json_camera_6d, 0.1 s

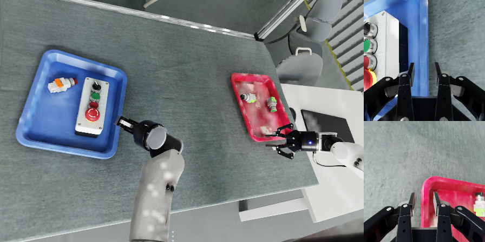R 338 76 1030, -92 1 40, -2 -100 -3, 36. L -174 6 785, -66 -23 72, 61 39 69, 36. Camera 748, 44 -42 -79
{"right": {"position": [0.338, 0.076, 1.030], "rotation": [-0.398, 0.041, -0.917, -0.024, -0.999, -0.035], "gripper": 0.036}, "left": {"position": [-0.174, 0.006, 0.785], "rotation": [0.439, -0.890, 0.120, 0.609, 0.394, 0.688], "gripper": 0.036}}

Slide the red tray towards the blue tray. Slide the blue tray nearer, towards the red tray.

{"right": {"position": [0.331, 0.076, 1.035], "rotation": [-0.391, 0.042, -0.919, -0.023, -0.999, -0.035], "gripper": 0.036}, "left": {"position": [-0.181, 0.008, 0.788], "rotation": [0.437, -0.892, 0.114, 0.612, 0.388, 0.689], "gripper": 0.036}}
